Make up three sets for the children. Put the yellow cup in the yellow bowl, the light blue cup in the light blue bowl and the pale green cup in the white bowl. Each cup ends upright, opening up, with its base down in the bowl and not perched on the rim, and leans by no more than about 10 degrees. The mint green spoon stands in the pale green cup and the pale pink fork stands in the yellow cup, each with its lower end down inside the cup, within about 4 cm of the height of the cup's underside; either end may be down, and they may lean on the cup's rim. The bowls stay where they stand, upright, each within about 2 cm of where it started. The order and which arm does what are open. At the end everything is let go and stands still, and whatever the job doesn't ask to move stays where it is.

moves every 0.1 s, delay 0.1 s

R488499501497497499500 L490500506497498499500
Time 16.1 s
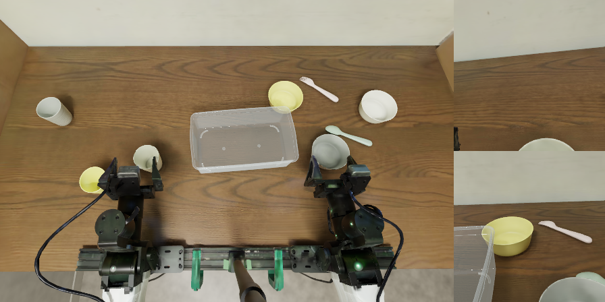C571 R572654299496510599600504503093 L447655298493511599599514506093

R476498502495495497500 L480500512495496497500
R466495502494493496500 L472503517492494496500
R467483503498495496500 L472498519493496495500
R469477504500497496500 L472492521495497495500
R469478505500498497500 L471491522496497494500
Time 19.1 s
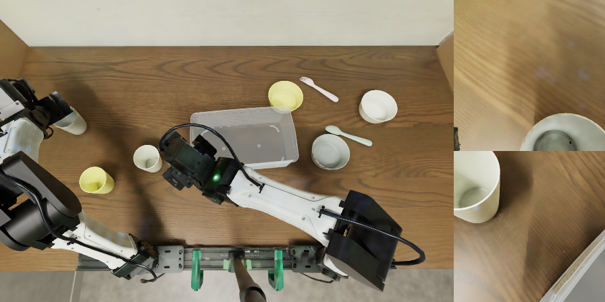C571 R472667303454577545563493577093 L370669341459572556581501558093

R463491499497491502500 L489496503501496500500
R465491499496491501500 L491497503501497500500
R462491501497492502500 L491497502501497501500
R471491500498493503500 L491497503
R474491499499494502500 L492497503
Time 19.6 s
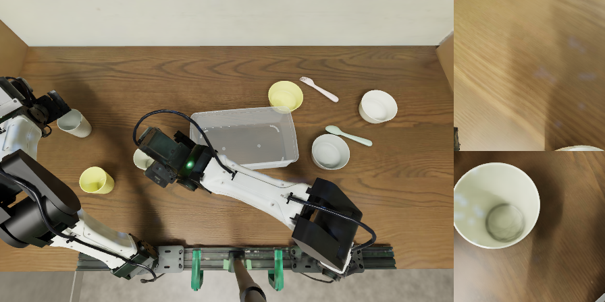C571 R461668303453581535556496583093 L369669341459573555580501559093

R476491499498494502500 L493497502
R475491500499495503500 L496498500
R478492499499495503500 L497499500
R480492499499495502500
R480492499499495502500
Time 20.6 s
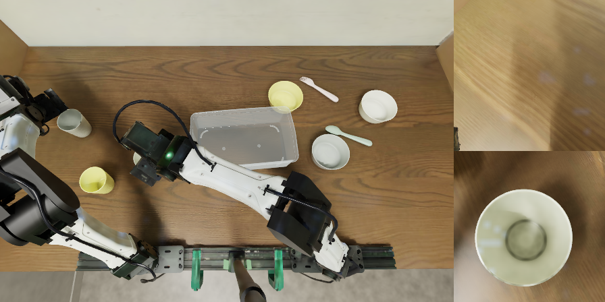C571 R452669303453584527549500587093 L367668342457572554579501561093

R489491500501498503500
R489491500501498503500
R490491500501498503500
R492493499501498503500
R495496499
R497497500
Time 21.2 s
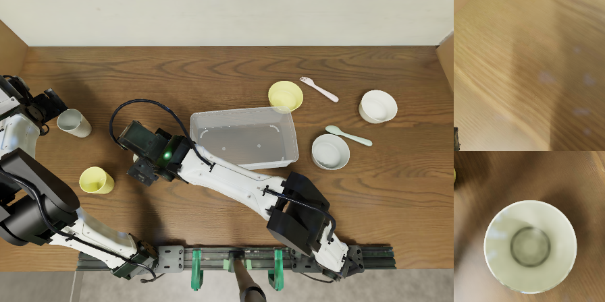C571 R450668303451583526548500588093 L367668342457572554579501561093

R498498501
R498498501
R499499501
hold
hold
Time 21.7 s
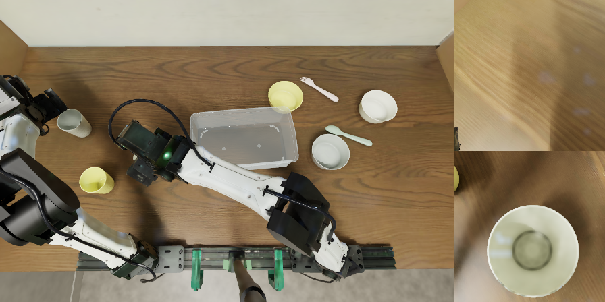C571 R450667303450583526547500588093 L367668342457572554579501561093

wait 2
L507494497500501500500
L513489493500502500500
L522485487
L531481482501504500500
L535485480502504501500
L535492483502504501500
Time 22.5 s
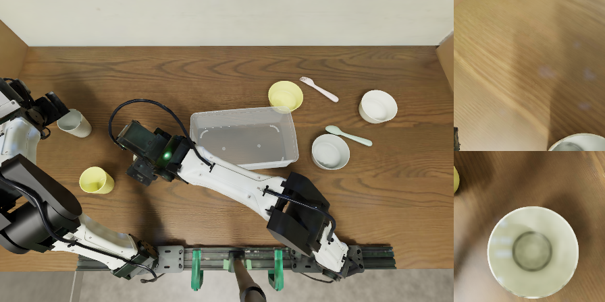C571 R449667303450582527547500588093 L371667337457573554579501561093

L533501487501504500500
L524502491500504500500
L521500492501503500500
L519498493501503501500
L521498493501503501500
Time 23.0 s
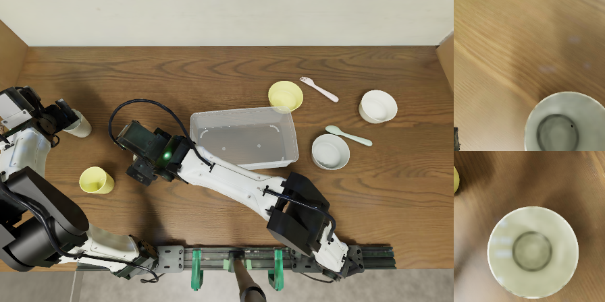C571 R449667303450582527547500588093 L378668333459573555580501559093

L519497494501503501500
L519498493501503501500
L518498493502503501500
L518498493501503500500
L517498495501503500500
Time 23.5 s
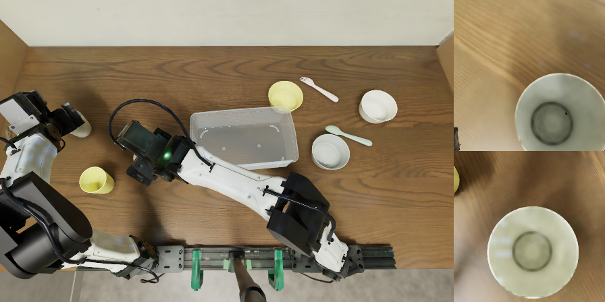C571 R449667303450582527547500588093 L381669331459573555581501558093

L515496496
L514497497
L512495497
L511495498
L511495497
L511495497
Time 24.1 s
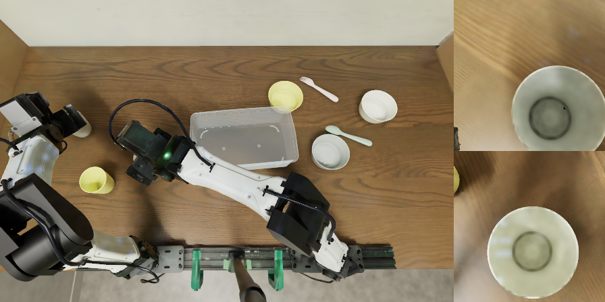C571 R449667303450582527547500588093 L382670330460573555582501558093

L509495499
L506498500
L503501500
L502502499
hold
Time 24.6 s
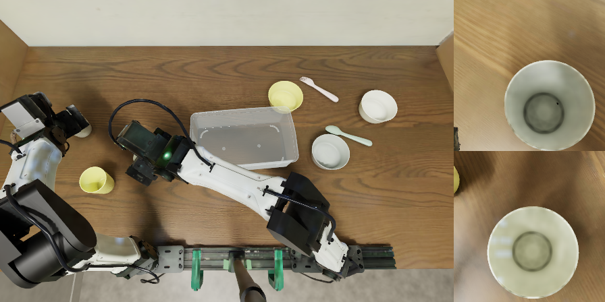C571 R449667303450582527547500588093 L385669330460572557582501557093

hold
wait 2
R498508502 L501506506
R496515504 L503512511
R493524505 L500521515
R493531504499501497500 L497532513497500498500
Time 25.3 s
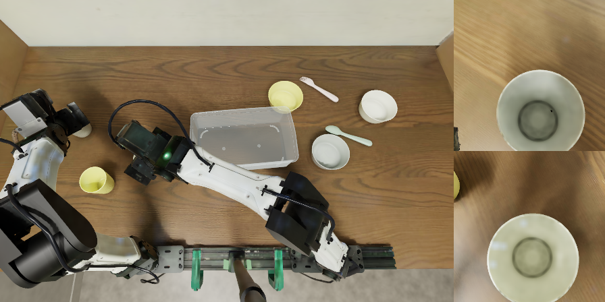C571 R448668304448581527547500588093 L386667333460569560584501555093

R493530504498501497500 L493537510496499497500
R495518504 L494527506496499498500
R493508505 L494520506497499499500
R490501506 L493517507
R490502506 L492518508
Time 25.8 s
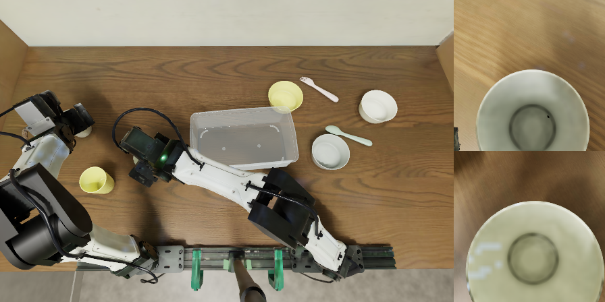C571 R447678304452584525547500588093 L385675336461571559584501554093

R490503506 L492517508
R489500506 L492514509
R488497507502501503500 L491512510
R488496507502501503500 L490510511
R490496507502501503500 L491509510
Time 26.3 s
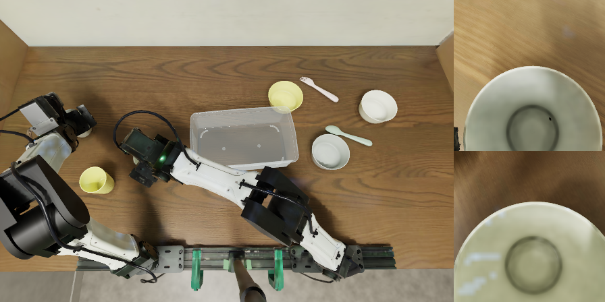C571 R446683305453584525547500588093 L384680337462572558584501554093

R491494506502501503500 L492507509
R492493506502501503500 L493505507
R493492505 L493504507
R494493505 L493505507
R494493505 L493505507
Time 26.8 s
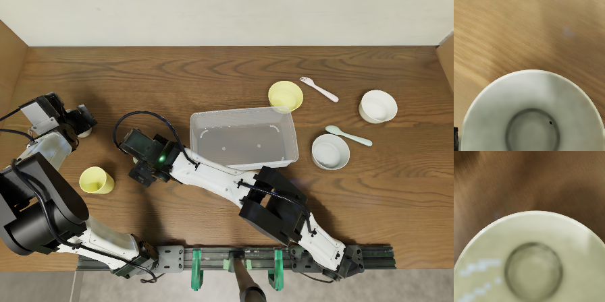C571 R445683305452584526547500588093 L383680338462572558584501554093

R494493505 L495505504
R494494504 L497503502
R496495503 L498500501
R498498502
hold
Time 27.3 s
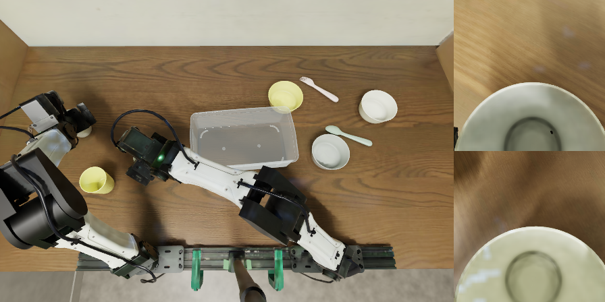C571 R443682306450583526547500588093 L382682340462572558584501554093

hold
hold
hold
hold
R500499500500500500460
R501499500500500500460
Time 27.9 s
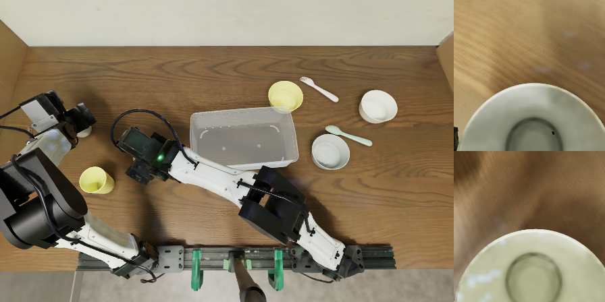C571 R443682306450583526548501588085 L382682339461572558584501555093

R501499500500500500460 L500500500500500499460
R501499500500500500460 L500500500500500499460
R500497499500500500460 L501499500500500500460
R501496499 L501499499500500499460
R501485500 L501498499500500499460
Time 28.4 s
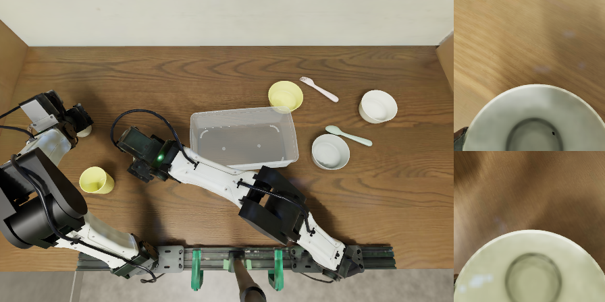C571 R443682306450583526548501588076 L382681340461572558584501555076

R501473501 L501496500
R507454504500504501490 L507481499500502500490
R514440508501508502490 L514466499501503500490
R520437510502510503490 L526461498502506501490
R523430515504511506490 L533457501505508503490
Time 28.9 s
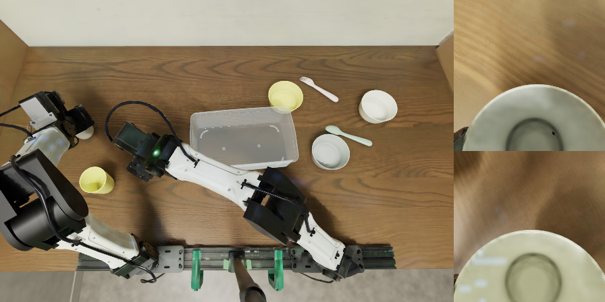C571 R446676305456586525550501586076 L385680338464575555584501554076

R524427518505511507490 L536460500505509503490
R528430518505511506490 L542473493502510501490
R530436517504511506490 L545483489500510500490
R531441515504510505490 L545485488500511500490
R534444515504510505490 L546483489501511500490
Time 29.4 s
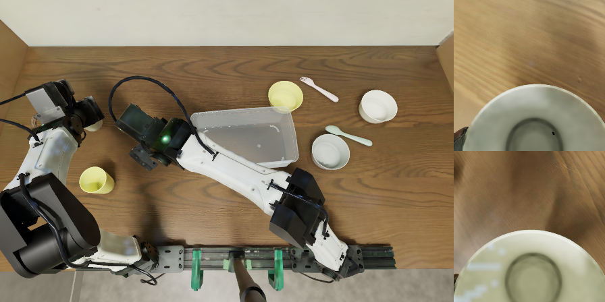C571 R455660310459586531560501580076 L399668339469572562590501544076

R536445515504510505490 L545482489501511500490
R539447514504511504490 L546483490501511500490
R542453514504511504490 L545484489501511500490
R544459514504510504490 L545485488501511500490
R548467512503510502490 L544486488500510500490
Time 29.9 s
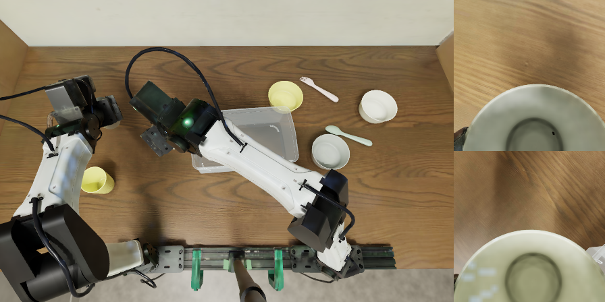C571 R467646316461584537570501572076 L417661338478572566595501531076

R552477510502510501490 L544487488500510500490
R552485508501510500490 L543488488500509500490
R552488508501509500490 L542488488501509500490
R551488509501509500490 L541489487501508500490
R551489509502509501490 L540489487501508500490
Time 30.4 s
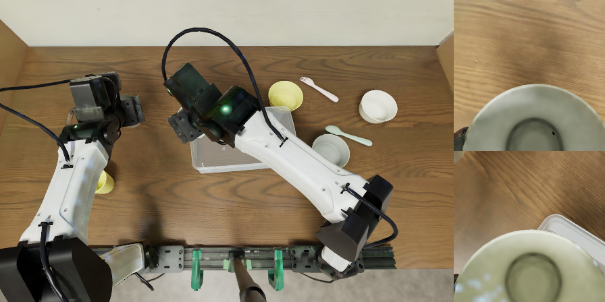C571 R485641322466584543578501562076 L436655337489572569599500515076

R550492507502509501490 L540491486500508500490
R550494506502508501490 L539490487500507501490
R549496505501508500490 L539489488501507501490
R549497505501508500490 L538485490502507500490
R548498504501507500490 L537482491503507500490
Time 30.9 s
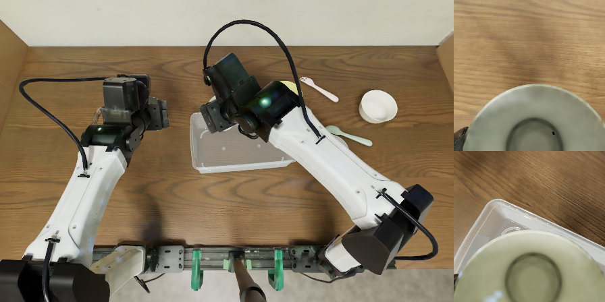C571 R503641328472583547586501550076 L455653333499574567600501501076

R548499504502506500490 L537479493504507500490
R547499503502506501490 L538477495505507500490
R546501502501506501490 L538477495505506499490
R545501502501506500490 L538478495504506499490
R544502501500505500490 L538481494503506499490
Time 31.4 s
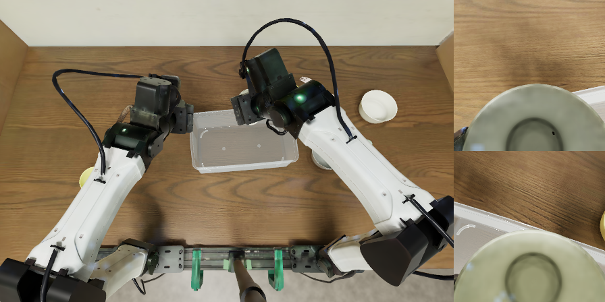C571 R522643333479583552593500538076 L473650331508574567599501487076

R544502501501505501490 L538483495503507500490
R544502501501505501490 L538488496502507500490
R543502501501505501490 L538491496501507500490
R542502501501504501490 L538491496500506500490
R542502500501504501490 L538491496501507500490
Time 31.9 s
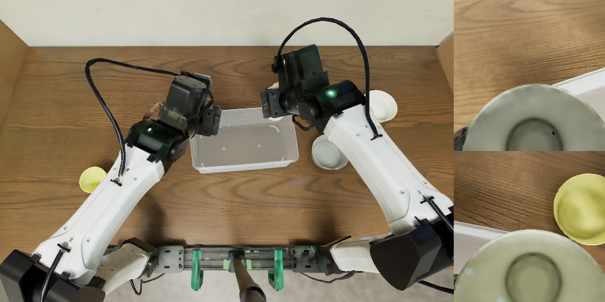C571 R540645338486583554597500526076 L491645329517572567597501475076

R542502500500504500490 L539490497501507500490
R541501500501504500490 L539491496501507500490
R540502501501504501490 L539491497501507500490
R540503500501504501490 L539492496501507500490
R540503500500505501490 L539492496501507500490
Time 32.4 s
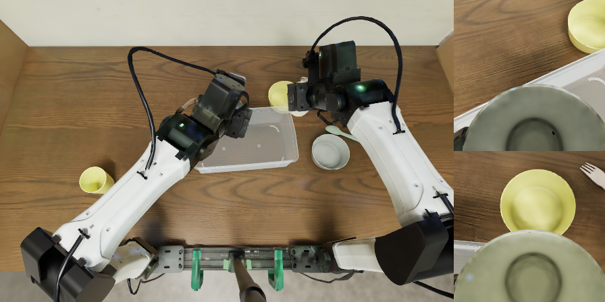C571 R558647342492583556599500514076 L510642327526572564593500462076

R539504501500504500490 L539493496501507500490
R539506502500504500490 L539494496501508500490
R539508504499504500490 L539495496501508500490
R538511504498505501490 L540496496500508501490
R538511506499505501490 L540498495500508501490
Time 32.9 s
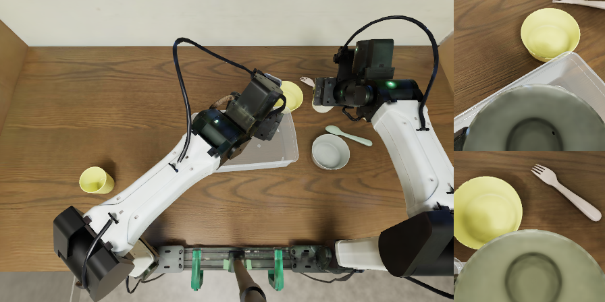C571 R576648345499582557600500503076 L528640325534572561587500451076

R538506509500505501490 L541498495501509500490
R538502510501504500490 L540500495501509500490
R538501511501504500490 L541501495501509500490
R538501511502504500490 L541503494500510501490
R538501511502505500490 L542505493500511501490
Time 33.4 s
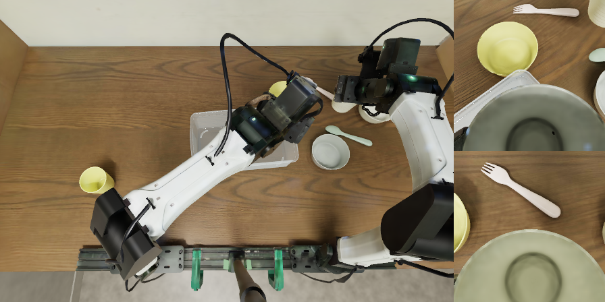C571 R593653349505584555600500491076 L546641324541571557581500442076

R538502511502505501490 L542507493500511501490
R539503511502505501490 L541509492500512501490
R539504511502505500490 L540512492500512501490
R539504510501505500490 L540514491500512501490
R538506510501505500490 L539517491500513501490
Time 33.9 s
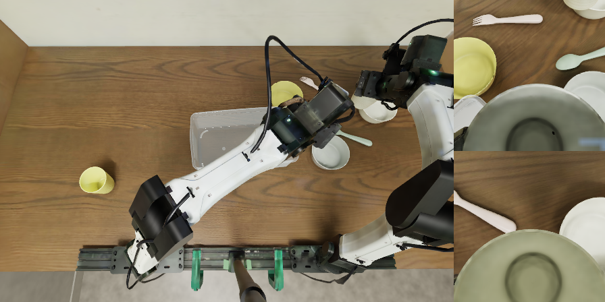C571 R611656353511583554598500479076 L563645322547572552574500433076

R538508510501505500490 L539519491501513501490
R537512509501506500490 L538521491501513500490
R536515509501506500490 L537522492501513500490
R533519508501506500490 L535525491501513500490
R532523507501507500490 L534527492501513500490
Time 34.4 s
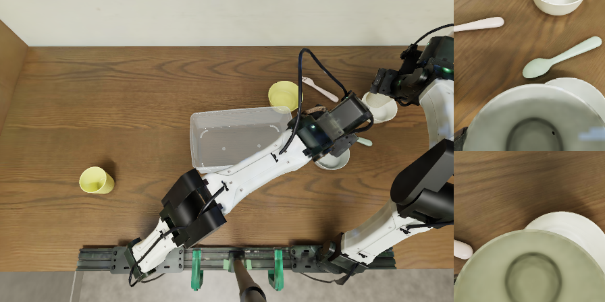C571 R626662358517583553595500470076 L578655319552572545565501424076

R524526504501506500490 L531530491500513500490
R517528502501505500490 L529531491500513500490
R510527498500504501490 L523532492500512500490
R504531492497503502490 L517530493501511500490
R502532488495503502490 L511525494501509500490
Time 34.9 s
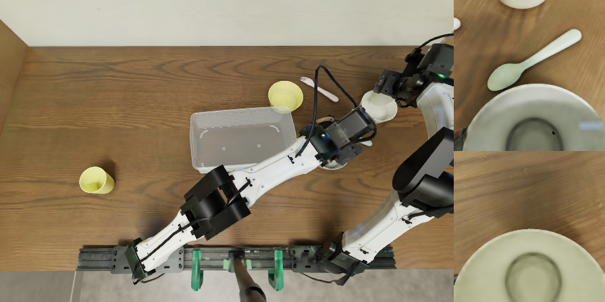C571 R634669362521580556593501464076 L589668317558572538555501417076

R501527488496502502490 L505524495500507501490
R501522489497502501490 L500528494499505502490
R501518490497501501490 L497533493498504503490
R501518489496501501490 L495533493498504504490
R501518489496501501490 L495529494498503504490
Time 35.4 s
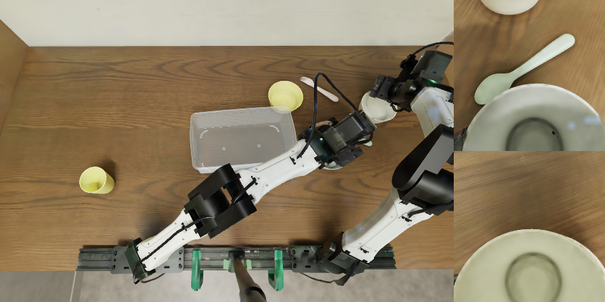C571 R634675362521581555593501463076 L592673317561569538552500414076

R500518490496501501490 L496526494499503504490
R500517489496501501490 L496524495499503503490
R500518489497501501490 L496522494499503503490
R500520490497501501490 L495520494499503504490
R500518489496501502490 L496517494499503504490
